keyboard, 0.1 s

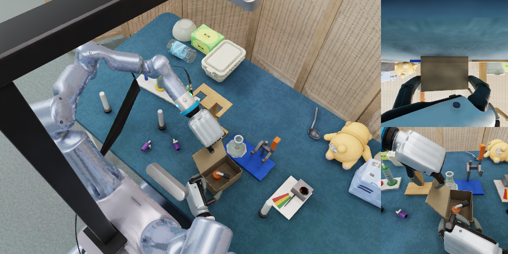R 67 1152 453, 64 34 69, -74 0 68, 83, tips 4 52 133, 5 151 140, -7 87 84, -25 86 81, -44 91 80. L 51 1072 572, 3 99 11, 61 7 -79, 43, tips -1 62 137, 1 127 145, 11 83 87, 29 84 82, 48 90 80. Camera 1196, 0 86 51, 100 0 0

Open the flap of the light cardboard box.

R> x11 L> a1 f1 w1 x3
